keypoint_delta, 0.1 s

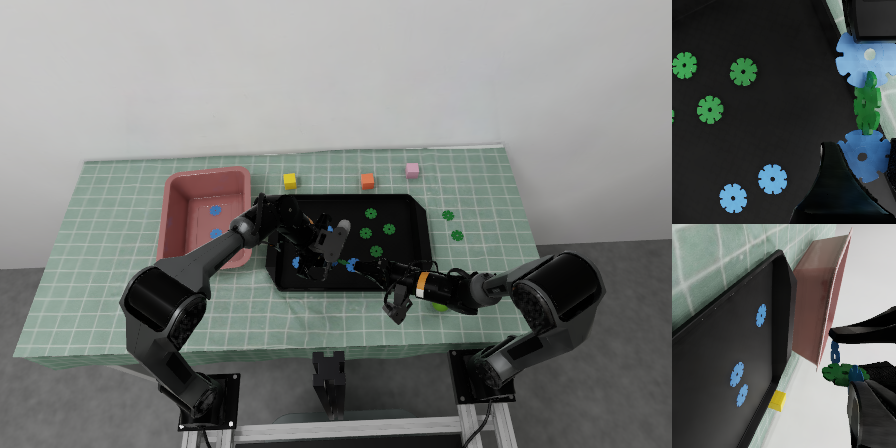R 47 792 337, -87 30 38, -34 -94 -3, 1. L -23 804 367, 42 91 -1, -35 15 -92, 31. Camera 932, -1 87 49, 100 1 0

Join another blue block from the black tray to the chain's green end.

R500500500498496500501505500 L502498500502500505498503493
